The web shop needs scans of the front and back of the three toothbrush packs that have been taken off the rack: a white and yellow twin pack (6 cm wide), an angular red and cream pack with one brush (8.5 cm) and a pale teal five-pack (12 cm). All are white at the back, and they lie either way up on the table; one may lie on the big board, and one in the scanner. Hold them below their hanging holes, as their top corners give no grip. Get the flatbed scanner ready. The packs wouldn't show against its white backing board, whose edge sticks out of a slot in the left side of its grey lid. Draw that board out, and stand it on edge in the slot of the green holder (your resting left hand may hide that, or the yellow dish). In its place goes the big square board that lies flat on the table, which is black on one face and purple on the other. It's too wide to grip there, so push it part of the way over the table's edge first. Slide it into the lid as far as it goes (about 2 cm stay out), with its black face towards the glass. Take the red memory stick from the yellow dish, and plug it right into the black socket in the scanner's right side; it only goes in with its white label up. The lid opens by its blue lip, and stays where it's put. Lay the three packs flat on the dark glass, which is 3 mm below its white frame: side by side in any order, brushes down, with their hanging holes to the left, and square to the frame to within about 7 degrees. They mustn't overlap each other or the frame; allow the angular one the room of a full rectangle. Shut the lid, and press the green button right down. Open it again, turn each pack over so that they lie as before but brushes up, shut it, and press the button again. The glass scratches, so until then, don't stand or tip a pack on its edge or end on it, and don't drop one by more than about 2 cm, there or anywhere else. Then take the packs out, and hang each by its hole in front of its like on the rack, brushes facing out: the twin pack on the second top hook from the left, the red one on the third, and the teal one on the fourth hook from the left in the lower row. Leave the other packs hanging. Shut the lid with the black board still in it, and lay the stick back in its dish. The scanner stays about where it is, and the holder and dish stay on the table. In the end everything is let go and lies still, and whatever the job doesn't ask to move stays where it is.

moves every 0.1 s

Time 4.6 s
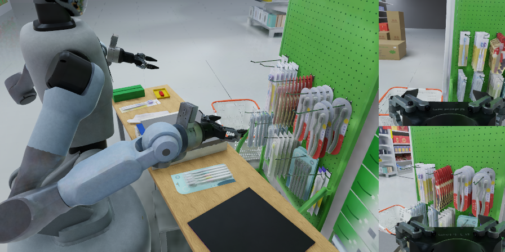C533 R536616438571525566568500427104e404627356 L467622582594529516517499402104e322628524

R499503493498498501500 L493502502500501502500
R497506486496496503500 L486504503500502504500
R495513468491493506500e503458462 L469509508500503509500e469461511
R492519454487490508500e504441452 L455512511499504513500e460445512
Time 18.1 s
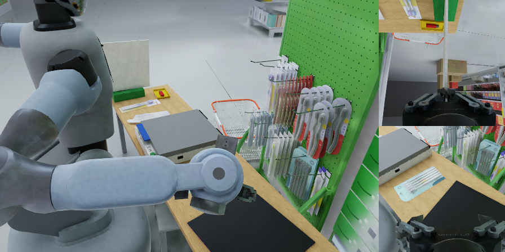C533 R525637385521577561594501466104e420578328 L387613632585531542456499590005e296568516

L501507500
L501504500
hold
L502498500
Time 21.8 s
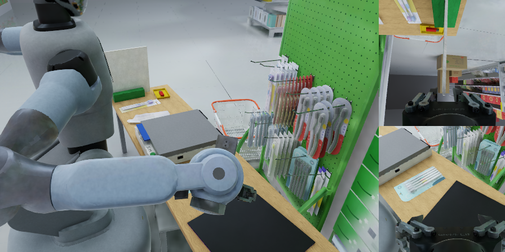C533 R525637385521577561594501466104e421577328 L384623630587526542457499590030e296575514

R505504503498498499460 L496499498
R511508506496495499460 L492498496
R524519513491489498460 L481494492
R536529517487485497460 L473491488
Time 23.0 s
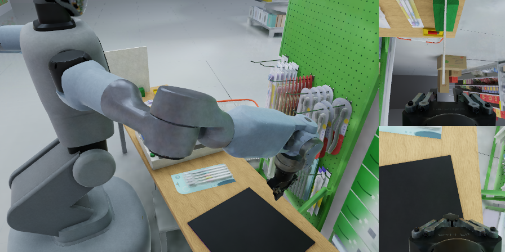C533 R573672409506598517589487543000e494564356 L367618622587526542457499590030e296570505

R543537514486486496500
R534535509490491497500
R519527499494496499500
R509518499
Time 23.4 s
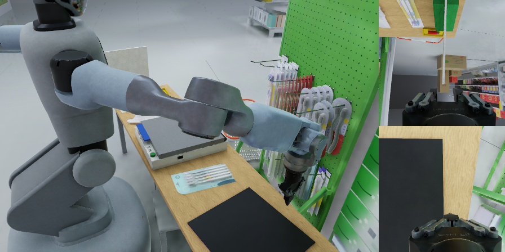C533 R584683414508600506583490555000e506568374 L367618622587526542457499590030e296570505

R504508496
R501503498
hold
hold
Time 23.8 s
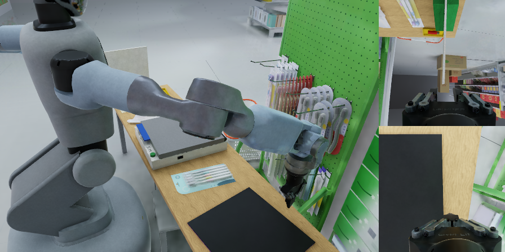C533 R585685413508600505583491555000e507569375 L367618622587526542457499590030e296570505

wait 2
R500506500
R500512500
R500516500
R501516500
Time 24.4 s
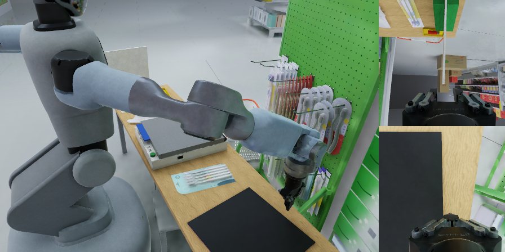C533 R585690414508600505583491555000e508572377 L367618622587526542457499590030e296570505

R500516499
R500515498
R500511498e503500508
R500506499e503497507
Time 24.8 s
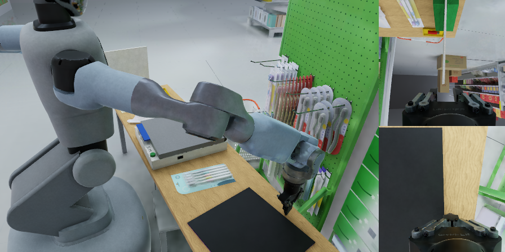C533 R585695414507600506583491555000e509573379 L367618622587526542457499590030e296570505

R497501496
R492501494
R485501492
R482501490
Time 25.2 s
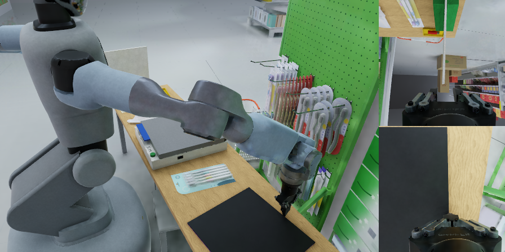C533 R582695412508600505583490554000e507571376 L367618622587526542457499590030e296570505

R479501489
R477501489
R475501489e490489482
R475501489e490489482
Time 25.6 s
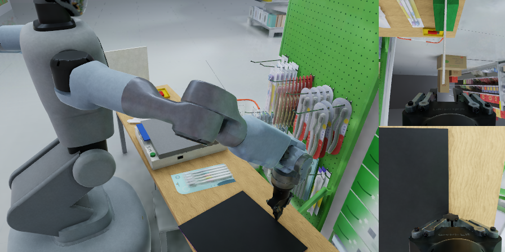C533 R574695408508599505583490554000e503568369 L367618622587526542457499590030e296570505

R474501488
R475501488
R475501489
R476501490
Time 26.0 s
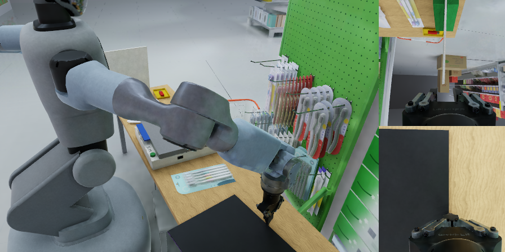C533 R565695403508600505583490555000e499566362 L367618622587526542457499590030e296570505

R480501491
R484501493
R491501496
R495501498
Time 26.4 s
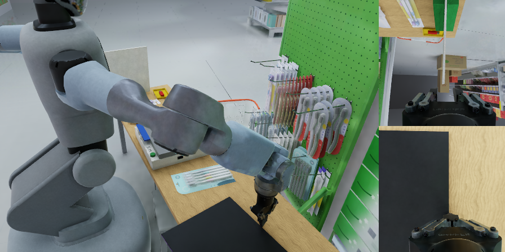C533 R561695401508600506583490555000e496565358 L367618622587526542457499590030e296570505

R497501498
R498501498
R498501498
R498501498
R498501498
R498501498
R498501498
R498501498
R498501498
R498501499
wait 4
R500488499
R500475499501501501500
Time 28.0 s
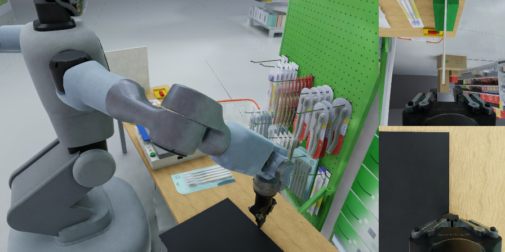C533 R559693400506600504583493555000e494565356 L367618622587526542457499590030e296570505

R496476497506509504500
R488484495511516507500
R481492485512521509530
R479494482512524510530
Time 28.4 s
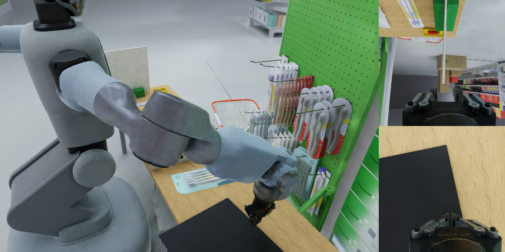C533 R550688396496598519595497532014e486565348 L367618622587526542457499590030e296570505

R478496482512524511524
R478496481513524511507
R479496481513524510500
R478497481513524510500
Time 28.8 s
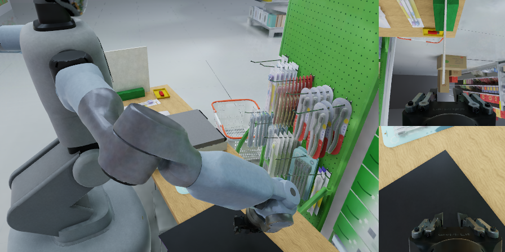C533 R540688390490592537600510502029e477566341 L367618622587526542457499590030e296570505

R478497483513524511500
R477498482512524511500
R478498483512524510500
R477498483512524510500
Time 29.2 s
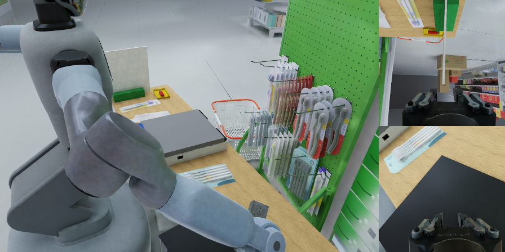C533 R529687384493581558591529471029e467567335 L367618622587526542457499590030e296570505

R477498484513523510500
R477499486513524510500
R477500486512524510500
R476499487512523510500
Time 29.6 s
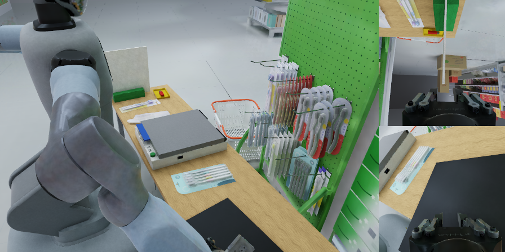C533 R517686378507566575568552448029e457566332 L367618622587526542457499590030e296570505

R476499489513523509500e475502492
R476499490513524509500e472505492
R478498494514525508500
R479497496513524508500
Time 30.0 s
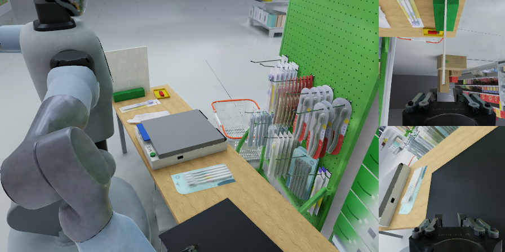C533 R506686374528552581539570441029e446567329 L367618622587526542457499590030e296570505

R477498495513524508500
R478498496514524507500
R478498498514524507500
R480497499514525507500
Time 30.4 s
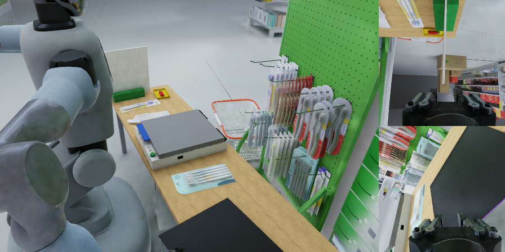C533 R495685372551541576509585448029e430569327 L367618622587526542457499590030e296570505

R480497500514526507500e445510502
R480497500514525506500e443509505
R481496500513525505500
R482497500513525506500
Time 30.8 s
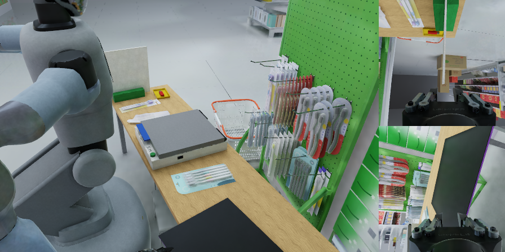C533 R487684372571534562487592464029e410572329 L367618622587526542457499590030e296570505

R482497500513523506500
R483498500511521505500
R489498500507515503500e469502511
R494498501505509502500e479501509
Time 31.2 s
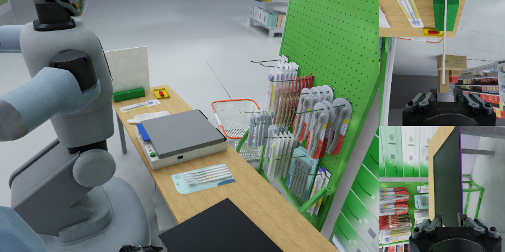C533 R478684372584532544472595485029e395573334 L367618622587526542457499590030e296570505

R501498499502504500500
R503499498
R504500498
R504500498
R504500498
R503500498
R503500498
R503499498
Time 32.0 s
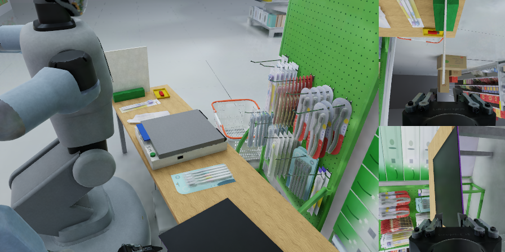C533 R478684372586531541471595488029e392573335 L367618622587526542457499590030e296570505

R502499499
hold
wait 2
R501503500501500499500
R501505500502500497500
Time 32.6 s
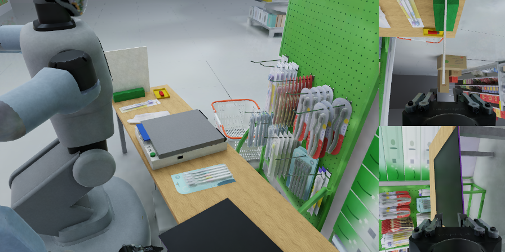C533 R479684372586530542473596488029e392576336 L367618622587526542457499590030e296570505

R501511500504500493500
R501516499505500490500
R503521498506501487500
R504524498507501485500
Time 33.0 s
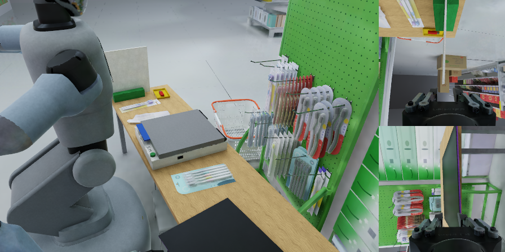C533 R480689373589511544490599497029e390593340 L367618622587526542457499590030e296570505

R508522500505501489500
R512519501503501493500e501544522
R518509506502500496500e498527516
R523504507
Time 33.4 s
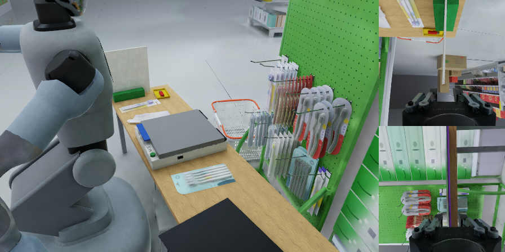C533 R485695375590501543498600501029e391609348 L367618622587526542457499590030e296570505

R525499509
R525498512
R518497508
R510497504e497505505
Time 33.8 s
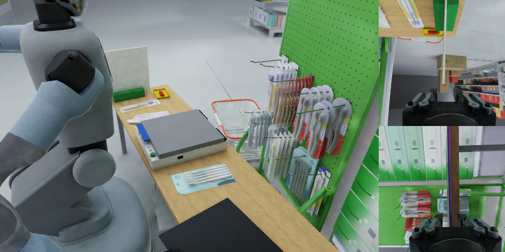C533 R492695378590500544499600501029e393611348 L367618622587526542457499590030e296570505

R504499501500500499471e495504505
R502499500500501499471
R501499499500500500482
hold
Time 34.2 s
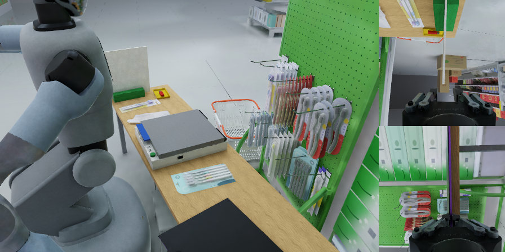C533 R493695379590500543499600501005e391611349 L367618622587526542457499590030e296569505

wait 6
R500493500 L505496496497500500500
R500485500 L511492492495501500500
R500473500 L519487486492502500500
R500465501 L523486481490502499500
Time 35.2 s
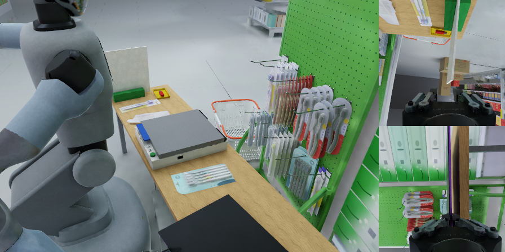C533 R493690378590501543499600501005e390607347 L371615619587528539457507590030e296566504

R501458505498500498496e482468494 L530493475487502499500
R501454508495499498496e480465496 L535501471485502500500
R502452518487498495496 L547511462480504499500
R502453527479496492496 L554517456476505498500e500499504
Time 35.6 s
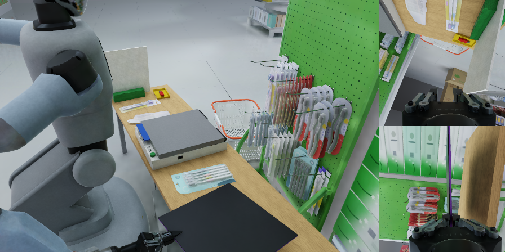C533 R494673381590503544502599490005e383592344 L385615608589535530459528587030e296558502

R503456534476495490496 L564527448473506498500e498507512
R503459534475495488496 L570529445471506497500
R503464536476494487496 L565528447473506497500
R503468537475494486496 L555526453477505498500e499514530
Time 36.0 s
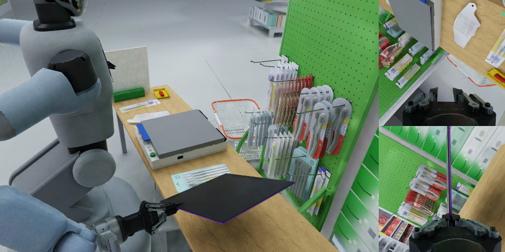C533 R495658394587507549519587454005e379579343 L410627587591541509466561571030e296559511

R503473536476494486496e494489503 L551525457478505498500e501516534
R503476535478493486496e493495504 L552523457478505497500
R504479533478493484496 L551525457477505498500
R504480535477492483496 L550525457477504498500
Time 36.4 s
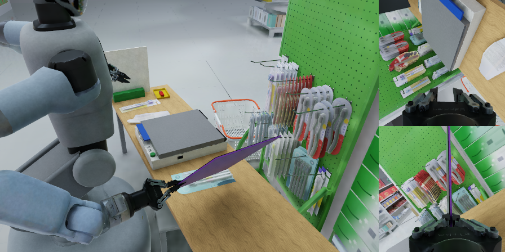C533 R496650408583509556541559430005e378576344 L430637570592538491471582549030e298566527

R503482536477492482496e488513511 L550524457478504498500e518514561
R503482537478491481496e483520516 L549524457478505498500e525516566
R506485534479492481496 L545526459479505499500
R506486534480491481496 L541524465481504499500
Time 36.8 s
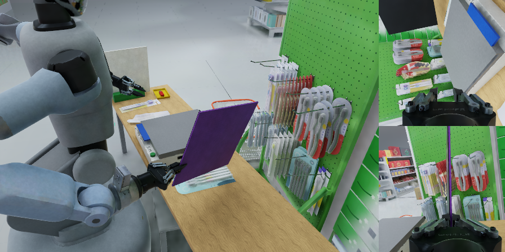C533 R497644425576510565563514424005e374583348 L452648552592529473475595518030e308574553

R504489534482490480496e494529513 L529517475487503500500
R504491534482490480496e494534516 L518511485493502500500
R505494533483490479496 L508506494497501500500
R504493534484489478496 L502502498
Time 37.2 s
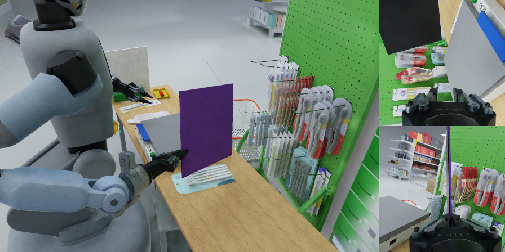C533 R498643437568509573573478435005e373594352 L459652546591526468476596510030e316578564

R504497536484489477496
R504498537484488476496
R504499536486488476496
R503502534488488477496
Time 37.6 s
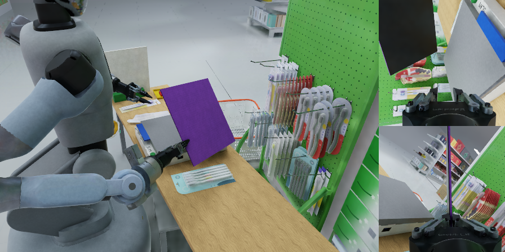C533 R500643454555507583566436462005e380610355 L459652546591526468475596510030e316578564

R503505533489489478496
R503507532490489478496
R502510534492487476496e537528499
R503514536492486474496e545527496
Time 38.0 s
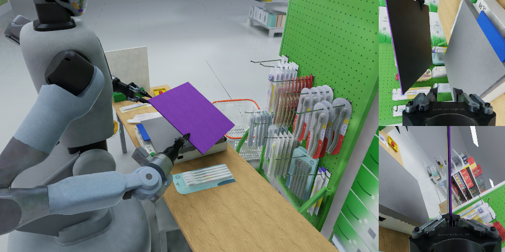C533 R501647467541504591544411485005e392622358 L459652546591526468475596510030e316578564

R501520535493487475496
R501521534495489477496
R502524531497490480496e542520504
R502524528498490481496e550513495
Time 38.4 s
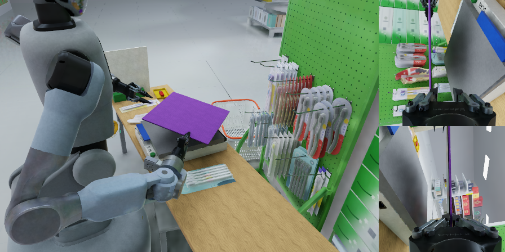C533 R501655481526500597512401497005e407632360 L459652546591526468476596510030e316578564

R500522519498492486496
R500515513499496492496
R501507506500498497496e519498493
R500501503e514495491
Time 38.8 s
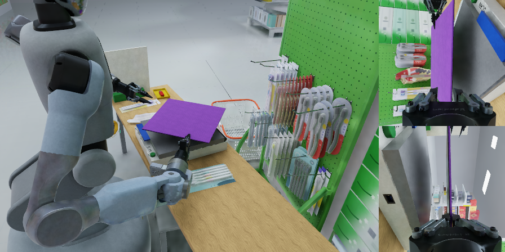C533 R501660485520500598502400499005e417634359 L459652546591526468476596510030e316578564

R499501501
hold
hold
hold
L502502500499500498500
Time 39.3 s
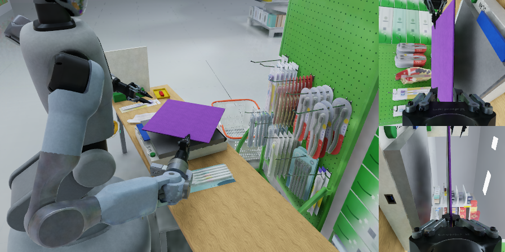C533 R501660485520500598502400499005e418633358 L459652546591525468476597509030e317579565

L504505500498500495500
L508513499497500491500
L511519499495501488500
L514522498495501488500
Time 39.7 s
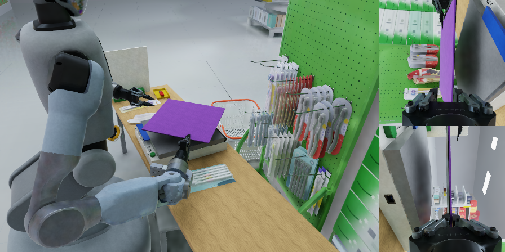C533 R501660485520499598502400499005e418633358 L463655545594510466491600503030e324587569

L517521498496500488500
L523512495497500492500
L527506494498500497500
L529500492
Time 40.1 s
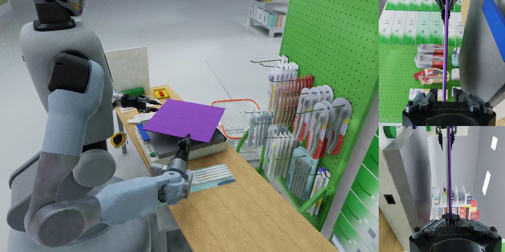C533 R501660485520499598502400499005e418633358 L472660542594500466500600499030e328605565

L528500490
L518499493
L509499495
L503501497500500500470
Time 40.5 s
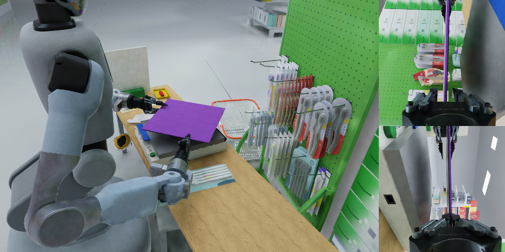C533 R501660485520499598502400499005e418633358 L478659541594499466501600499030e330611563

L501501498500500500470
L500501498500500500482
hold
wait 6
R500500500500500500536
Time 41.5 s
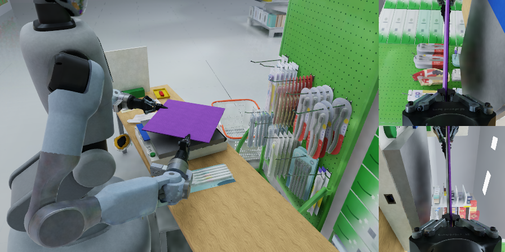C533 R501660485520499598502400499005e418633358 L478660540594499466501600499005e330611563

R500500500500500500536
R500500500500500500528
R500500500500500500510
hold
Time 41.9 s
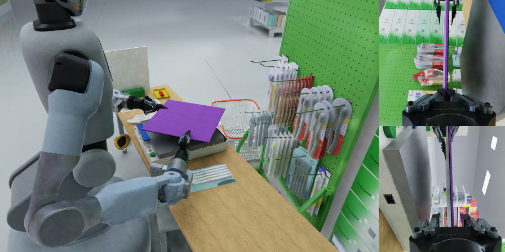C533 R501660485520499598502400499039e418633358 L478660540594499466501600499005e330611562

hold
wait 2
R499500496
R498500491
R496502479e512476473
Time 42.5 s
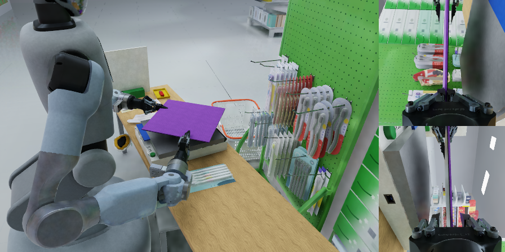C533 R501659484520499598502400498039e417633358 L478660540594499466501600499005e330611562

R494502470e517465463
R492505472497499501500
R493504479498500503500
R497501486498501507500e513474480 L496501505501498500496
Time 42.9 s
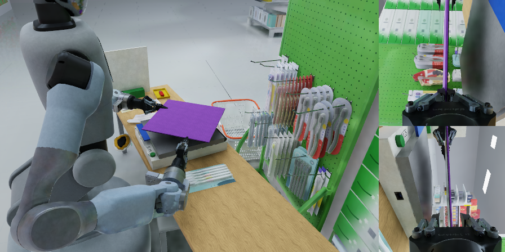C533 R499659474521500598503400499039e421622347 L478660540594499466501600499005e330611563

R497502491496500512500e521471477 L492501510501497500496
R495504495493499519500 L482502522500493500496
R495503496493501525500 L475503533500489500496
R495500497491501530500e530461480 L468506539500487501496
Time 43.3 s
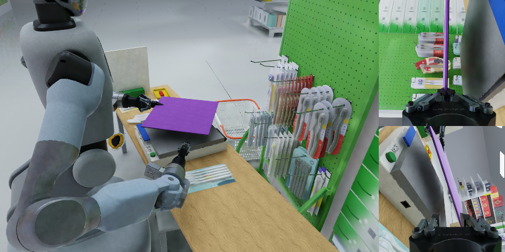C533 R499661470521515597538408506039e430609338 L471660551597498477502600500005e325606561

R496501498489501535500e543455481 L464506543500486501496
R494501500489499535500 L463507545500485502496
R494501500490500535500 L462507546500485502496
R498501500491501530500 L462506545500485501496e486483492
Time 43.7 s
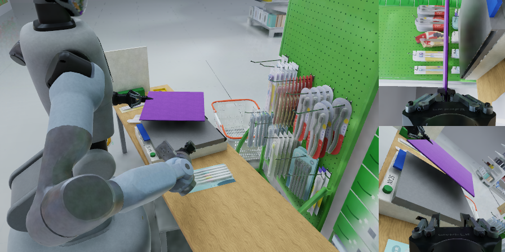C533 R498662470509537593580442515039e446595333 L456661570600499498501600500005e318598558

R498501500492500526500 L462507546500485501496e488486491
R498501499492500526500 L463507544500486501496
R501501498491501527500 L462506546501485501496
R502502498492501524500 L462508546501485501496
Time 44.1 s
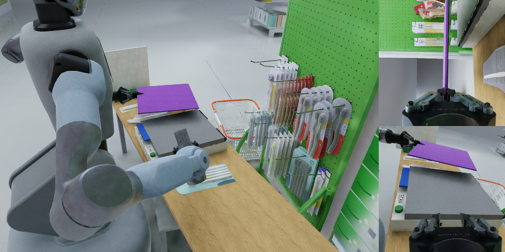C533 R496662470492547588596481519039e455593335 L442663589598500518500600500005e313594553

R503501499494501521500 L462508547500485500496
R504501500496501515500 L468513540500488500496
R504501499497501509500 L474518531501491501496
R502501499498501504500 L485524519500494501496
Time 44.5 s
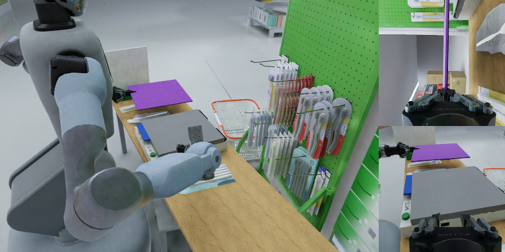C533 R497662470484549585598501518039e458597337 L430669603594500533499600501005e312597549

L493528510500497500496
L499524500
L502519494
L505511486
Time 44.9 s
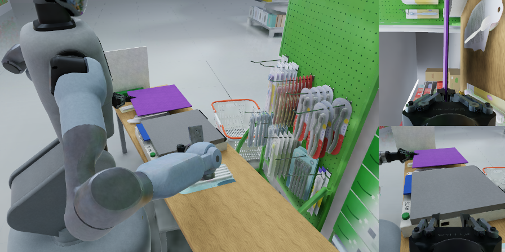C533 R497662470484550585598501518039e458597337 L429677603594500534499600501005e314604547

L506506482
L505502488
L502500495
L501500500
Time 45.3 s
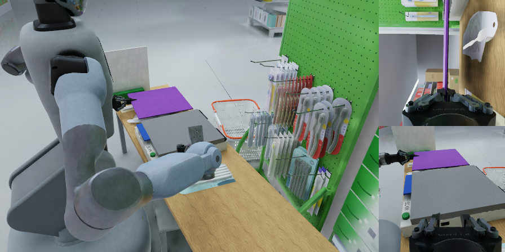C533 R497662470484550585598501518039e458597337 L431678599594500534500600501005e313605546

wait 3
L502500498
L504499495
L505498493499501500496
L505499492
